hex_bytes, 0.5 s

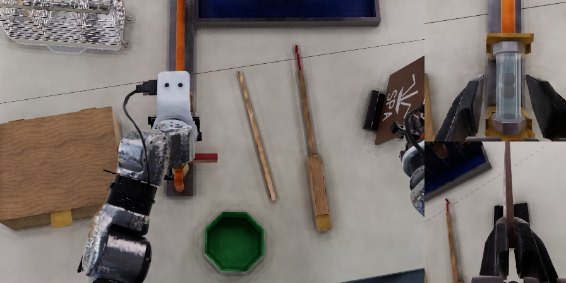R 306 823 315, 8 54 84, 92 29 -27, 6. L -55 883 342, 0 83 56, 100 0 1, 43. Camera 930, 0 95 32, 100 0 0

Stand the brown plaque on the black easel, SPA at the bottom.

7DA7FD815800800800FFF7FA80283E800800800769
